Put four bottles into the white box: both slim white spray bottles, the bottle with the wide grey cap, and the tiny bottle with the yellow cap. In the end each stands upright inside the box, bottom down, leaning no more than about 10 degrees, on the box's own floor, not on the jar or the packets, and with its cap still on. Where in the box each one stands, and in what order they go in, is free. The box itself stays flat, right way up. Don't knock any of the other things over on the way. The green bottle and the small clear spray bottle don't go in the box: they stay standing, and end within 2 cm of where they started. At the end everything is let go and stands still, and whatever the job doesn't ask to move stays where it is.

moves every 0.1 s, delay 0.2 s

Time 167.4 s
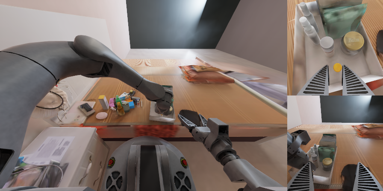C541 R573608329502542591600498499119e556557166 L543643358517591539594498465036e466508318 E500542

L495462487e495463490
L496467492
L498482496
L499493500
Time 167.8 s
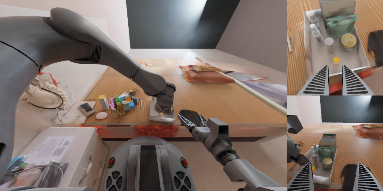C541 R573608329502542591600498499119e556557166 L541629352517591539594497465036e463498316 E500542

hold
hold
hold
hold
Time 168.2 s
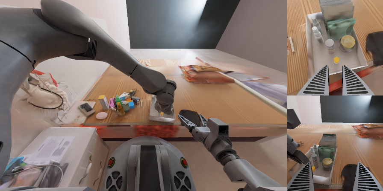C541 R573608329502542591600498499119e556557166 L540628352517590539594497465036e462495315 E500542

hold
hold
hold
hold
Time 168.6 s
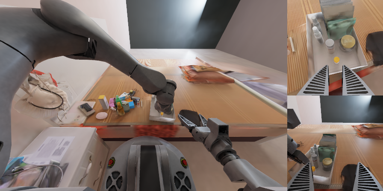C541 R573608329502542591600498499119e556557166 L540627352517590539594498465036e462495315 E500542

hold
hold
hold
hold
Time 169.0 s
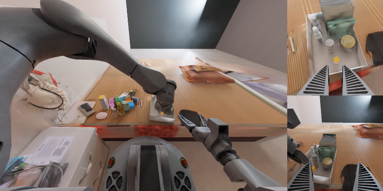C541 R573608329502542591600498499119e556557166 L540627352517590539594497465036e462495315 E500542

hold
hold
hold
hold
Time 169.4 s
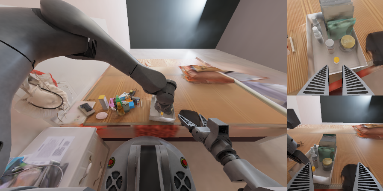C541 R573608329502542591600498499119e556557166 L540627352517590539594497465036e462495315 E500542

done
